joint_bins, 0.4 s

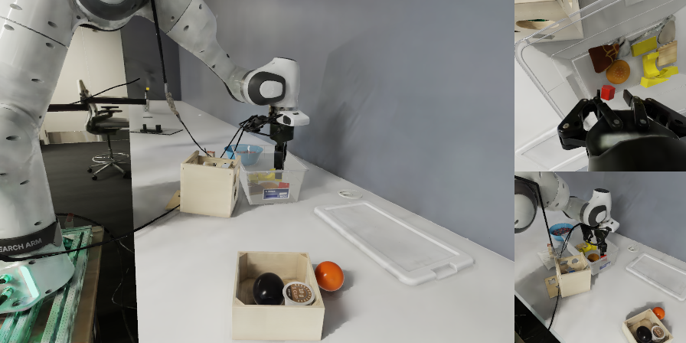R joints 12 23 -6 -103 5 129 39, 649 81 75, 3 3 -100, 57 82 4, 56. Camera 225 -662 366, 40 86 -32, 91 -41 3

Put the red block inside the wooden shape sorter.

128 128 128 127 129 129 127 160
